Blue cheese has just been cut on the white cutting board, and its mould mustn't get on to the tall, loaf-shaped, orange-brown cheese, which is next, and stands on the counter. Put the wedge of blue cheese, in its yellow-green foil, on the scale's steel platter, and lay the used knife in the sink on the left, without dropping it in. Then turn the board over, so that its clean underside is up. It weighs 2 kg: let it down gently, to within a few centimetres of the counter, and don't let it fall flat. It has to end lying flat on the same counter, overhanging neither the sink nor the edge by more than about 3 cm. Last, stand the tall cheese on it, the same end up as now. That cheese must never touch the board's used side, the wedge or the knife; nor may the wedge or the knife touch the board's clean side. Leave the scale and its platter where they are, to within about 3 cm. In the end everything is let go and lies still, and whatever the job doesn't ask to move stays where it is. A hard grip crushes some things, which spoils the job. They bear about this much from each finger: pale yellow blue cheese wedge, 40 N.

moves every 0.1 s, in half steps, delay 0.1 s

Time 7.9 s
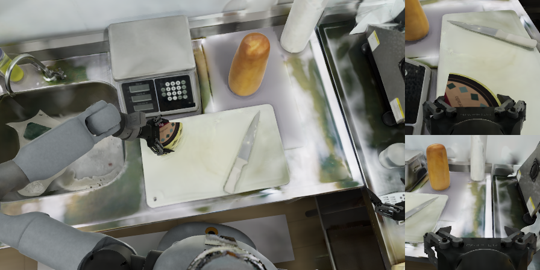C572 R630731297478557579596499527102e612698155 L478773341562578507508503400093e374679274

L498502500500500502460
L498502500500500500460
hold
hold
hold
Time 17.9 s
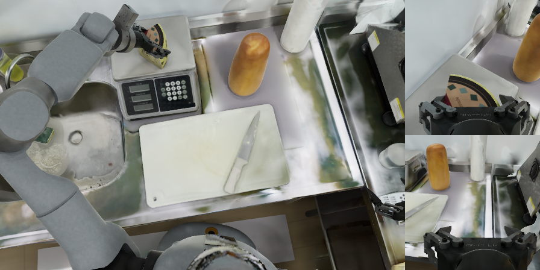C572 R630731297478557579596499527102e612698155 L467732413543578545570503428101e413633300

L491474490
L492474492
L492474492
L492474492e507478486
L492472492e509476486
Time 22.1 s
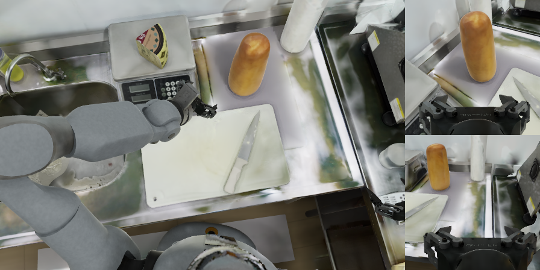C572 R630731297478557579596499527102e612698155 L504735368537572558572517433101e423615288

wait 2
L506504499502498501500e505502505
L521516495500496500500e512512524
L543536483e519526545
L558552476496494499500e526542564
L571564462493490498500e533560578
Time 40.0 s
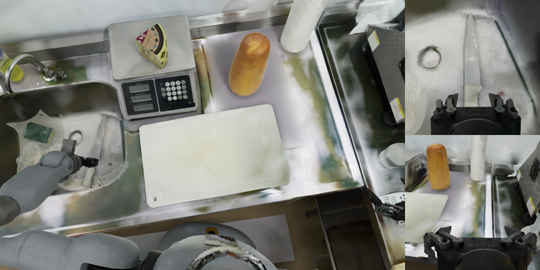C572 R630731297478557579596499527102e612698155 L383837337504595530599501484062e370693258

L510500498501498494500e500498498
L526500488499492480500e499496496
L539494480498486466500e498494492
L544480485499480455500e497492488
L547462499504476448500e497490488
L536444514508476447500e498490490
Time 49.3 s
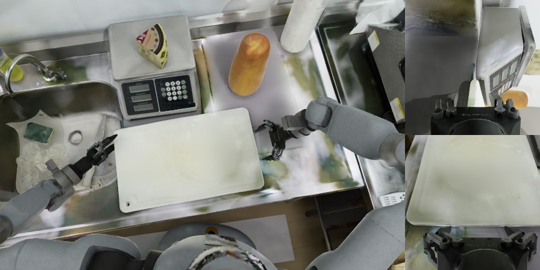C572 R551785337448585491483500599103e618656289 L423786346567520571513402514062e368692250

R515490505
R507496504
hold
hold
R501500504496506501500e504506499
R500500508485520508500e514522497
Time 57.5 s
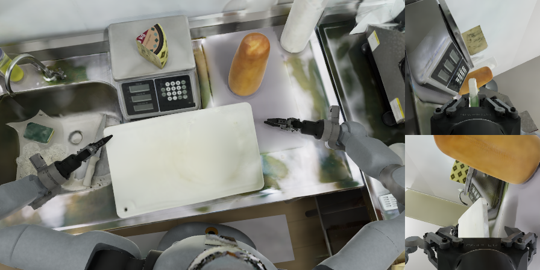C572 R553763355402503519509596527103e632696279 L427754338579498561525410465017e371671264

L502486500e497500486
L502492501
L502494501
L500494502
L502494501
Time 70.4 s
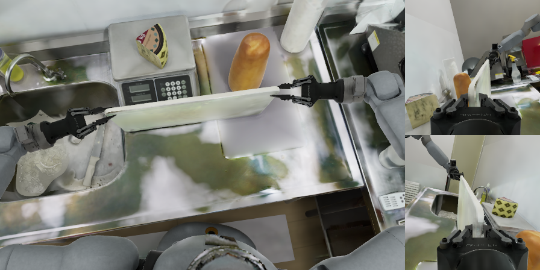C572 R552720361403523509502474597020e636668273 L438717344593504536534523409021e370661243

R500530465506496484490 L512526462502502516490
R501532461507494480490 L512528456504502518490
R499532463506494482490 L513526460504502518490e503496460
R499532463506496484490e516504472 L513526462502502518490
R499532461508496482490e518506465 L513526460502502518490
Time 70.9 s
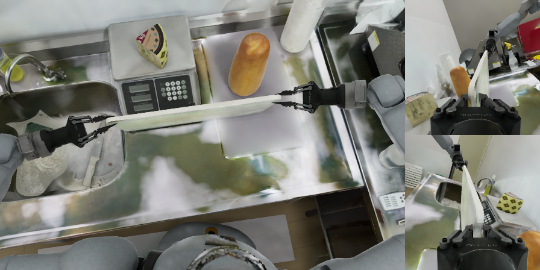C572 R553722356406533510498466594019e640666266 L439719338592514538532533411021e370659234

R499532461508496482490 L513526458504502518490
R500530465506496482490 L510522463504500516490e505502453
R500528465506498484490 L510520467504500516490e508506449
R500526467508498484490 L511518469506498517490
R502524465508498484490 L510516467506498517490
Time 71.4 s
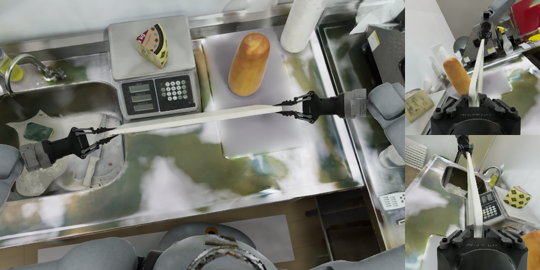C572 R554726349412545513492458590016e644666257 L440723331588526540527542414019e373657222

R501522471507500486490e513508468 L511514469506498515490e512508448
R501522471508500490490e514516466 L511514471506498515490e509522444
R501522471509500494490 L511514471507498513490
R501524471509502494490 L511516469507498513490
R501524471510502491490 L511518469506500515490e516520447
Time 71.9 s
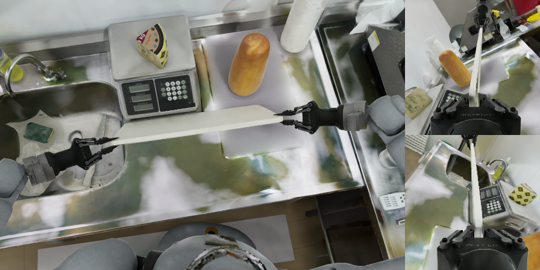C572 R555729344416551519489451587015e647668248 L441726324582535545524551418018e376657210

R500520475507500494490 L510514475503500512490e510534454
R500520475507500494490 L511514477504498509490
R502524473511500493490 L510518473507498513490
R501526471511502493490 L511522469508498515490
R501528471510502491490 L511522469506498515490e526526446
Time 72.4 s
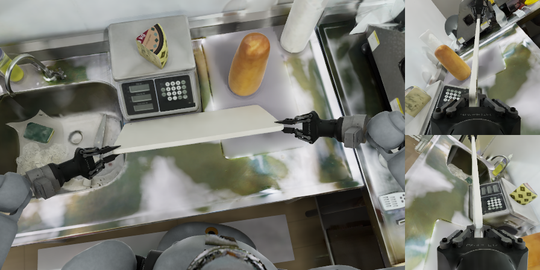C572 R556732339419552526489443582015e649671239 L442729319576541550520559422017e381660198

R501522477507500494490 L509516477502498510490e519534458
R501522477505500497490 L509516479504498507490
R500528475509502494490 L508522475507498511490
R501530471509502494490 L509526471505496513490
R501530471509502496490 L509526471505496513490e534522453
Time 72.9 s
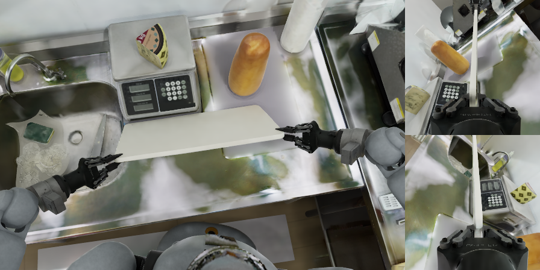C572 R557735335422553533489436576015e650674230 L443733314570545556516565426016e387665187

R500528473507500496490 L508524473505498511490e531528458
R500528473508500498490 L508524475504498509490
R500532473510500498490 L508526475504498509490
R500532473510500500490 L508528473506498509490
R500532473510500500490 L508528473506498509490
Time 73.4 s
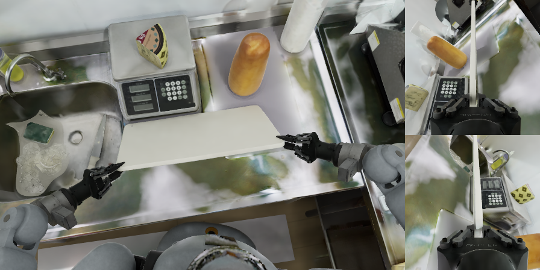C572 R558739330423550539489429569015e651679221 L444737309563548561513571431015e395670177

R500532473510500500490 L508528475506498509490
R500532473508500498490 L508526475504498509490e541526465
R500532475508500498490 L510528475504498507490e541528465
R500534475510500498490 L510530475506498507490
R500534475510500500490 L510530475506500507490
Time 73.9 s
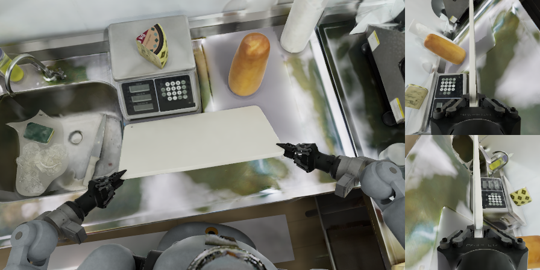C572 R559744326423546545490422562015e650682213 L445743304558547567510577437015e406675168

R498534476508500500490 L510530475506500507490
R498534476508500500490 L511528477506498507490
R500534475510500498490 L510530475506498507490e535492481
R499528480 L512522481e511472495
R497528480504498499490 L512524481501502504490
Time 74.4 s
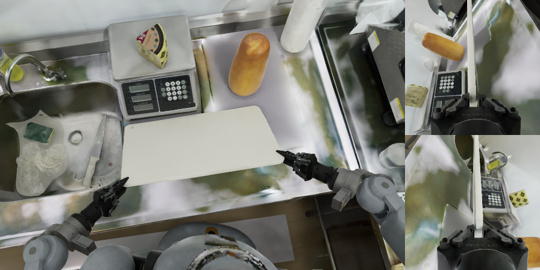C572 R560749322424541550491416554015e649684207 L445748300553545572507582443016e417680161

R497534478508496498490 L509530479505502505490
R498538476508496498490 L511532477505500505490e515490494
R498538474505496497490 L509534477505500505490e502474500
R498540474505494497490 L511534477505502505490
R497540472505494497490 L509536477505502505490
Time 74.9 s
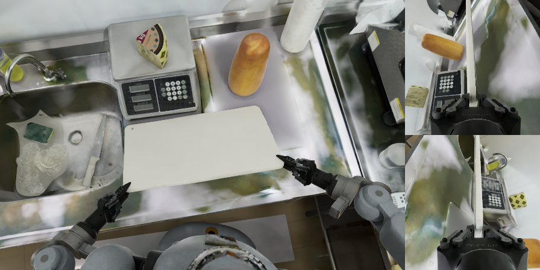C572 R561754319423536553490412546015e648684206 L446753297551541576505586450016e421678160

R497542472505494497490 L509538477503502505490e504492499
R494536475 L507530480501502506490e478468509
R494538475501496496490 L507532480501502506490
R494542475505496495490 L507538478501504506490
R495546472505496495490 L507542478501504506490e472488513
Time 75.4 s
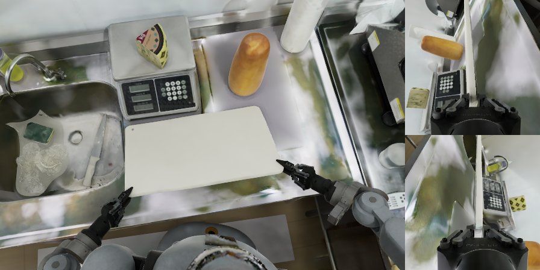C572 R561759317423533554489409540016e649684207 L447758294549537578502590456017e422679159

R495546472502496493490 L507542478503504505490e455478519
R495548472502496493490 L508542475503506505490
R495548472505496495490 L508544475501506506490
R495546472505496495490 L509542477501504506490e463490519
R496542474501496494490 L509536479501504506490e449478527
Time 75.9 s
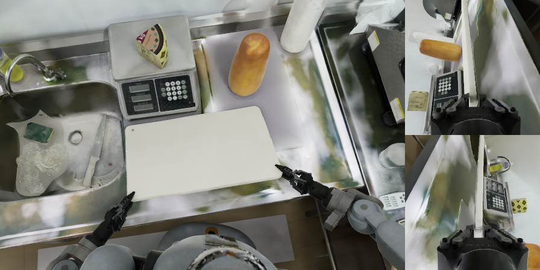C572 R562765314423530556487406533017e649683210 L447765292549533580498593462018e418680161

R494540475501496494490 L509536479499504506490
R494540477501496494490 L507536480499506506490
R494540477501496494490 L508534482499506504490e477502514
R495536479501496494490 L508532484499504504490e475500514
R495534479501498494490 L508530484499504506490
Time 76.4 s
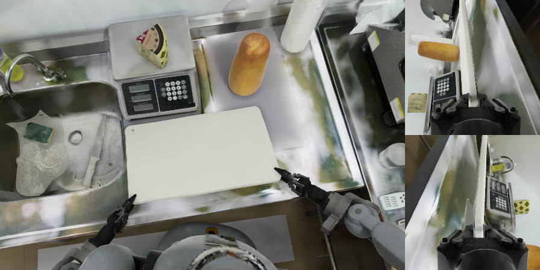C572 R562770313424530558485405529019e650682215 L447770290549531581496594466019e411680165

R495532479 L508528484499504504490
R493532479499496496490 L508526484499504504490
R493530479 L508526484499504504490
R493528479499496496490 L509524486497506505490
R493528479501496496490 L509522486497506505490e491500506
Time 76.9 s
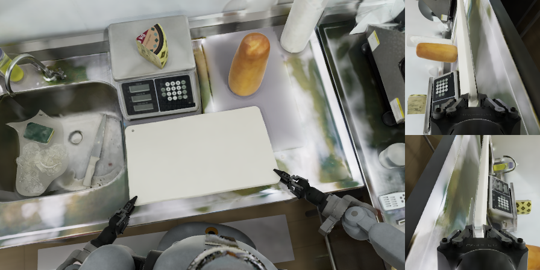C572 R562774312424529559484405527020e651682219 L447773289549530582494595469020e410682165

R493528479501496494490 L509522486499504504490
R493526479499496494490 L509522486
R493526479e502494524 L509522486
R493526479499496496490e501494531 L509522486497504505490
R493526479 L509520486499504504490
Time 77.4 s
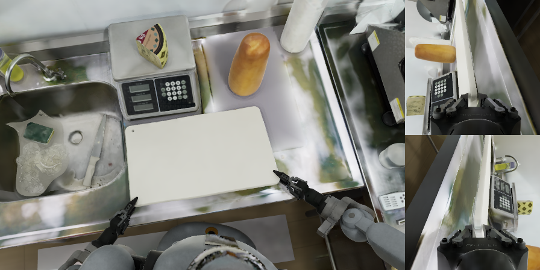C572 R562776312425529560483405524021e651682222 L448776289549530582492595470020e409684166

R493524479 L509520486499504504490
R493524479499496496490 L509520486499504504490
R493526479 L511520485499504504490
R493524479499496496490 L511520485499504502490
R493520479 L509516486497504503490e491496506
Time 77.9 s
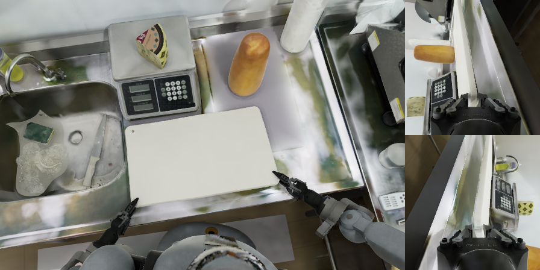C572 R562778312425528560482404523021e651681226 L448778289549529582490596473021e410686166

R493518479 L509514486496504501490e491492504
R493516479e499496513 L509512486496504501490
R493516481 L509512487497504503490
R493516481 L509512487497504503490
R494514483 L509510487497504503490
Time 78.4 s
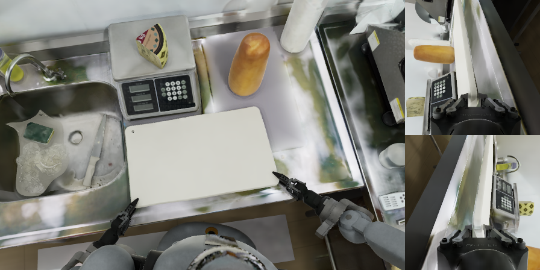C572 R562779311425529560481404522022e651681228 L447779288549529582490596472021e409686166

R495510487 L510506491
R495506489 L509504494
R494502493 L510500498
R494502493 L508498498
R494502493 L508498498
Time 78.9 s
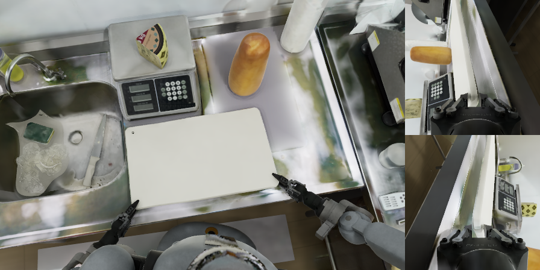C572 R563780310425530559480405523023e651681227 L448780287549531581489595471022e409685166

R494502493 L508498498
R494500493 L508498498
R494500493 L508498498
R494500493 L508498498
R494500493 L506498501
R494500493 L506498501
R494500493 L508498498
R497502495489498488514 L506498499485502508515
R499504494480498476514 L503500497473504515515
R507488504491500488510 L491486504486502510511
R520482516 L480484509
R533494517 L468494506
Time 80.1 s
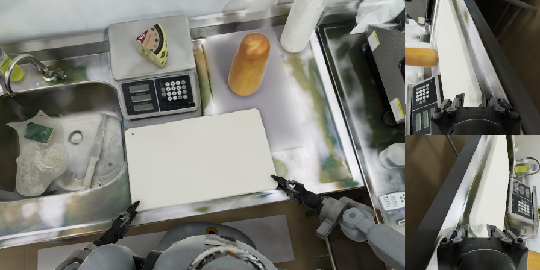C572 R563782308428544554469410532036e650681217 L447782285549545575481589459037e407679167

R537496518 L464494505e484492510
R535496518 L464494505e484490512
R535496518 L466494504
R533498517 L468496504
R528486514502502500506 L471494499500498500506
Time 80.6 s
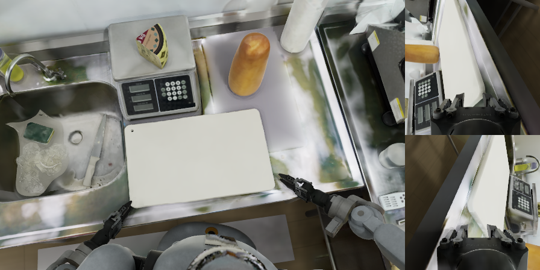C572 R570783309428544554469410532036e650682213 L441781285549543576482590460037e405676169

R524474513502502500506 L475484498500498500506
R521464518504504501505 L477476497
R516464515 L477474499
R516464515 L477476499
R513472513 L484484500
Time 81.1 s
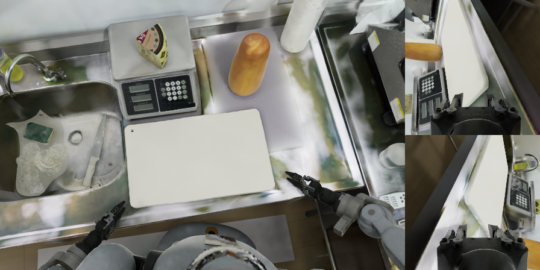C572 R575778310428545553469411533042e648685204 L436776284549543576483590460042e405671169

R509470512504502501540 L488480501500498502540e496472507
R504466509502502501540 L488474503500498502540e496464509
R505460511504502501540 L492470502500500502540
R505460511504502501530 L492470502500500502530
R505460511502502501518e493498481 L490470502500498502518
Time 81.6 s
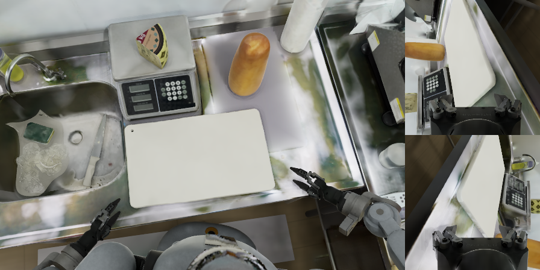C572 R576772310428545554468411532088e645688196 L435770284549543576482590460088e405664171

R503460512502502501508e494494485 L490470502500498500508
R502470508 L492478502e497470511
R501482506 L492490502e494482510
R501490506 L494498501
R501494506 L493500504
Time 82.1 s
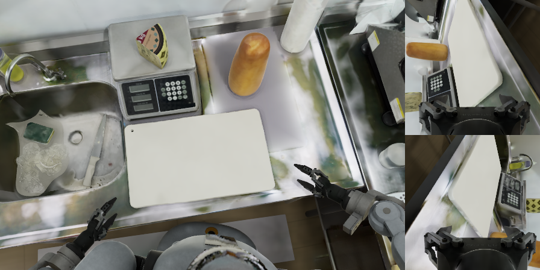C572 R577767311429545554468411532101e644688193 L434765284549543575483590460101e405658172

R501494506 L492500502
R501494506 L492500502
R501494506 L492500502
R501496504 L494500501
hold
hold
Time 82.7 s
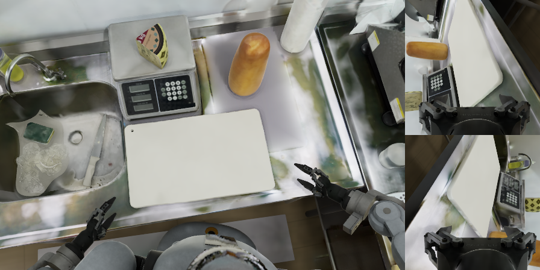C572 R577766312429544555469410532101e644688193 L434765284549543576482590460101e405658172

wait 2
L497498503e500498500
L487490507e496490507
L477482516500498502500e489478515
L469472526e483468525
L466460537500500502500e479458534
L466450545500500502500e475450543
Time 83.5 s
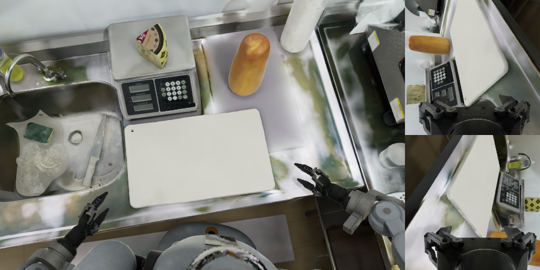C572 R577766312429544555469410532101e644688193 L427760289546544577482590460101e403653176

L470444556500500502500e473446552
L479438567502500500500e471446560
L492434576503502495500e470446571
L506432585502502491500e468448580
L524434591502504489500e467452586
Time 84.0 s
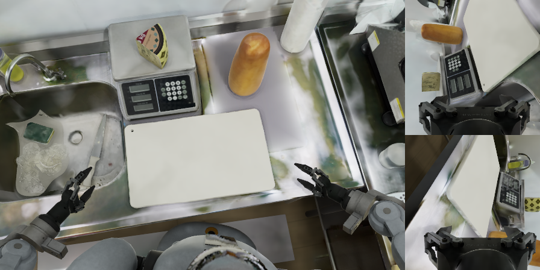C572 R577766312429544555469410532101e644688193 L419744306545541579485591461101e396640191

L542438591503504485500e469460592
L557442591501504479500e470466596
L571446590498504476500e470474600
L585452587497506472500e472484599
L595458578496504468500e472494599
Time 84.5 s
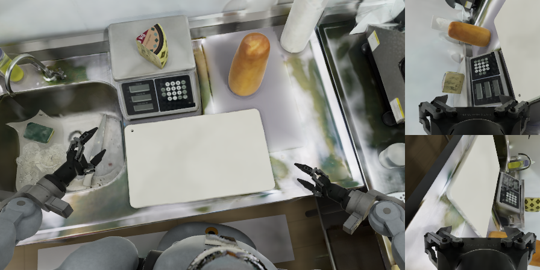C572 R577766312429544555469410532101e644688193 L431728331552531579502592462101e388631215

L597464569494502466500e475502594
L597470561492502465500e478510590
L593474554489500464500e479518585
L587478545489498462500e479524577
L581482536487498462500e481530568
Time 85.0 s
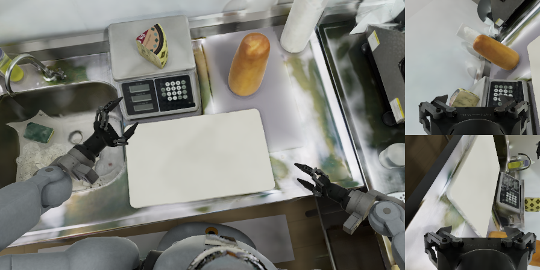C572 R577766312429544555469410532101e644688193 L453719350559518579532584456101e382633238

L569486531487496464500e483530560
L559488525488496468500e487530550
L550492519487496472500e489528540
L541492515488496476500e491526531
L533494510491496481500e492522525
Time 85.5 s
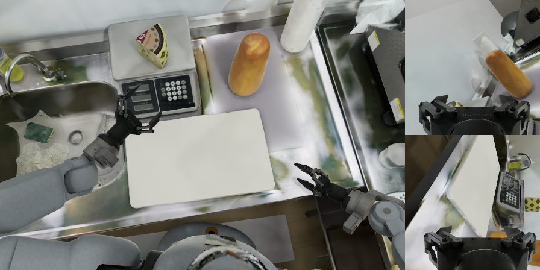C572 R577766312429544555469410532101e644688193 L467715358558510581557565450101e378640252

L524496507492498485500e494518518
L515498503496500491500e496510509
L508500500e499504504
hold
hold
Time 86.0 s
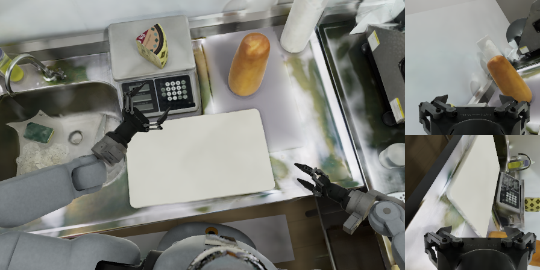C572 R577766312429544555469410532101e644688193 L471715359558509581563558449101e378643256

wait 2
L502498500500502502500e502494501
L507496504504508509500e507486504
L516496508509518520500e515476511
L524496513513526530500e523466517
L528500516516532539500e531456526
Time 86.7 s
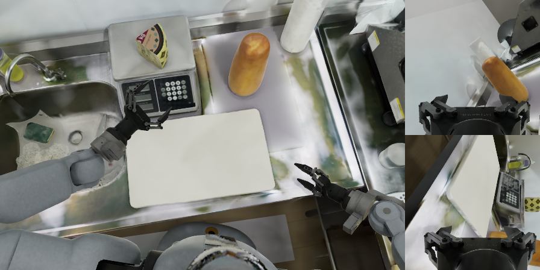C572 R577766312429544555469410532101e644688193 L474714360565511575552566446101e380639258

L535508516516540548500e541450533
L538516520517546555500e550448544
L539526524519550563500e558448552
L537534526521552569500e566452560
L537536532521554571500e576456566
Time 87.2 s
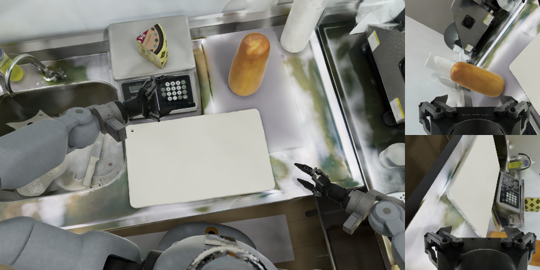C572 R577766312429544555469410532101e644688193 L485720362579539548489585448101e392627269

L538536540520554573500e584464574
L541532552522554573500e589474579
L550524562525554570500e594486582
L560516572528550565500e596496582
L576502576529544561500e597506579
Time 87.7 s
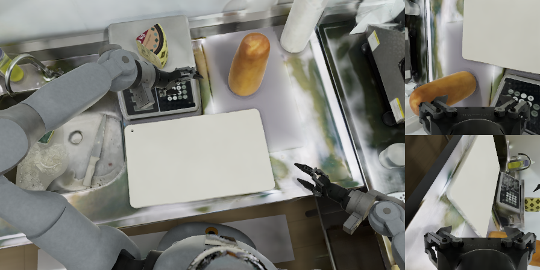C572 R577766312429544555469410532101e644688193 L496730373555580524420559488101e414620288

L592492575529540553500e598516575
L608482571529536542500e594524568
L612478564529530536500e589532561
L614474553527526528500e581536553
L610474539524520521500e572536544
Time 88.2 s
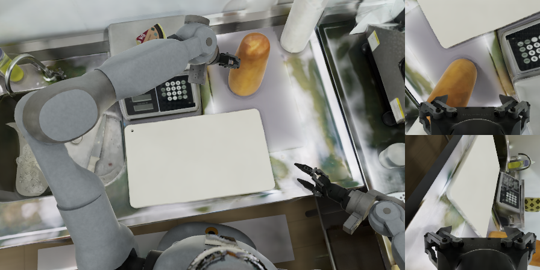C572 R577766312429544555469410532101e644688193 L519728390525591534405516528101e438625306

L596476530520514514500e562534535
L581478522514512509500e552530527
L557484515510508506500e537524518
L535490508507504504500e523514511
L513496503e509506504
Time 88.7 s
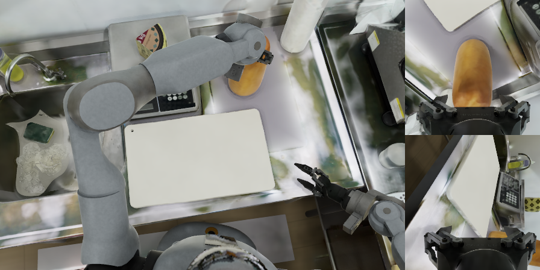C572 R577766312429544555469410532101e644688193 L539723396520588544408501540101e451633313

L504500499
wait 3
R500500502e501500504
R502502510496502501500e505496513
R507506521492502502500e511492530
R511512530488502501500e518488547
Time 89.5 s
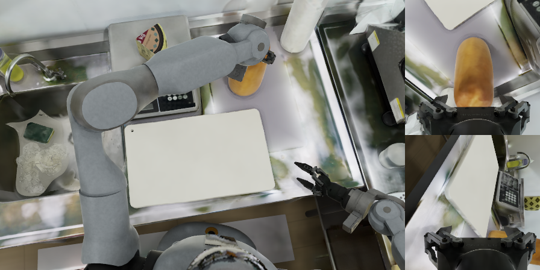C572 R577766313429544555471410534101e645688195 L540723397519587545408500540101e452633314

R513514538486504501500e520482559
R513516546482504500500e521478571
R514518550479504499500e520474582
R514514556479504499500e517468588
R510514557475504500500e510466594
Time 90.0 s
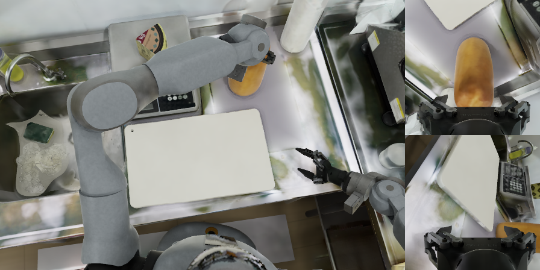C572 R579768324430550550475416549101e649682212 L540723396519587545408500540101e452633314

R509510562475506498500e505460599
R505504563476504495500e500456601
R500500560474504496500e491454599
R496494561476504495500e485454598
R491488558478502495500e479454591
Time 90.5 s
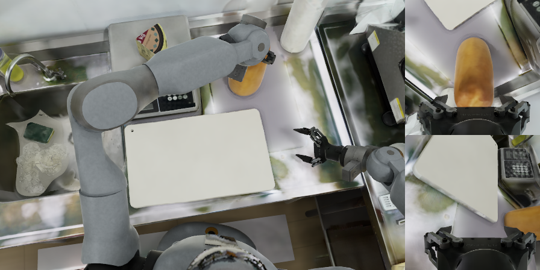C572 R579769339432561541479430568101e649672236 L540723396519587545408500540101e452633314

R486486553479502497500e474456587
R485482549481504496500e471458577
R484482543485502495500e471460567
R482480537487502497500e470466556
R485484530489502498500e474472545
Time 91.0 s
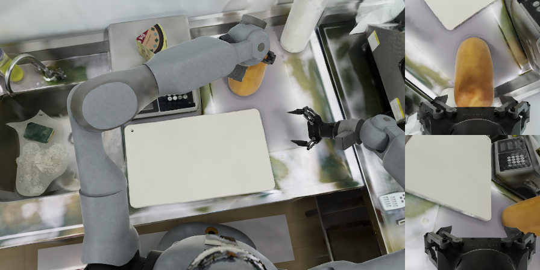C572 R574764351433568531480444580101e643662255 L540723396519587545408500540101e452633314

R489488523493500498500e479480534
R495494514e488488519
R499498506e496496507
hold
hold
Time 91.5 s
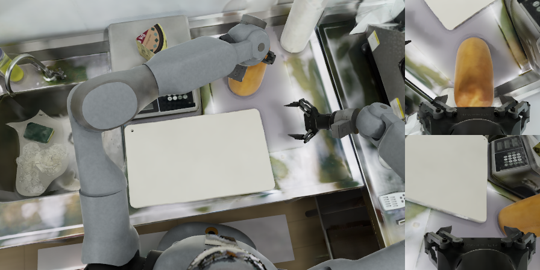C572 R571762355434570528480448583101e639658262 L540723396519587545408500540101e452633314

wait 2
R503504505498502500500e498502507
R507510521492508502500e492506518
R512520540486514503500e486514536
R510528559485520506500e479522550
R507536572482526511500e472532562
R498540579477528514500e465544570
